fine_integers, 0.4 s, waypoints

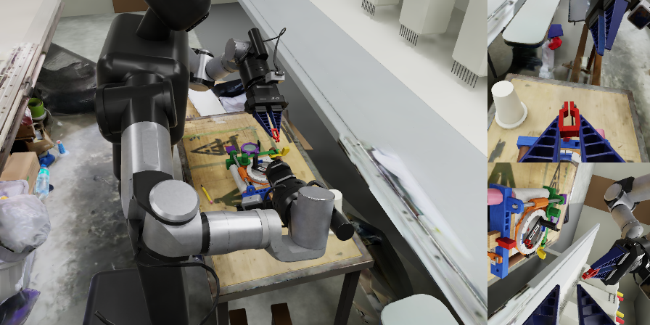R 278 -196 254, -13 93 -35, -33 29 90, 18. L 306 -51 266, 15 -90 -41, -95 -24 17, 18. Camera 113 -981 905, 9 78 -62, 99 -12 0
27752,-19647,25404,-5311,24571,17421,1763,30587,-5098,26646,17564,-12148,9681,1802

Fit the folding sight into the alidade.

26431,-25392,22622,-8174,25265,14131,1702,30425,-4820,24275,21613,-12388,7204,0
